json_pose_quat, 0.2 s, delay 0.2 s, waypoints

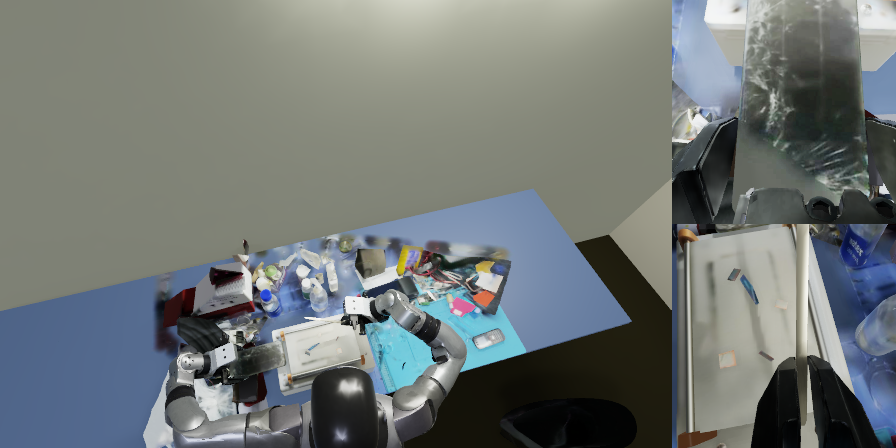R 258 -14 166, 0 72 -69, 100 1 1, 7. L 179 275 106, 15 -67 -73, -98 -20 -1, 72. Camera -87 11 1150, 56 -2 -82, -6 -100 -2
{"right": {"position": [0.258, -0.014, 0.166], "rotation": [0.276, -0.646, -0.654, -0.280], "gripper": 0.007}, "left": {"position": [0.179, 0.275, 0.106], "rotation": [0.229, 0.718, -0.590, 0.290], "gripper": 0.072}}

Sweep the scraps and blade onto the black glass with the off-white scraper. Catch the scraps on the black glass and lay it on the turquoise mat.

{"right": {"position": [0.256, -0.019, 0.151], "rotation": [0.209, -0.683, -0.669, -0.207], "gripper": 0.000}, "left": {"position": [0.180, 0.272, 0.106], "rotation": [0.233, 0.717, -0.589, 0.291], "gripper": 0.060}}
